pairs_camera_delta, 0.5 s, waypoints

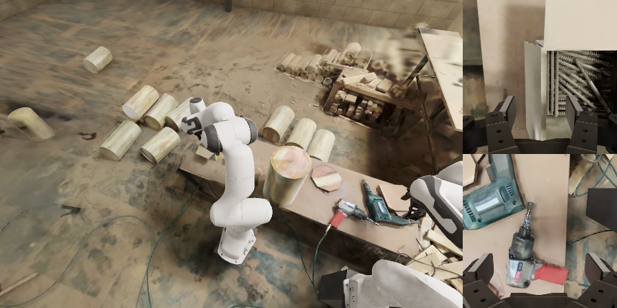R 758 236 902, -1 59 81, -40 74 -54, 85. L -189 -100 1390, 2 60 80, 91 32 -26, 48. Camera 1181, -1 -58 -82

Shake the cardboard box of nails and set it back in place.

L: position x=+2 y=+6 z=+11 rotation rx=+1.8 ry=+0.7 rz=+1.4 grip=+1
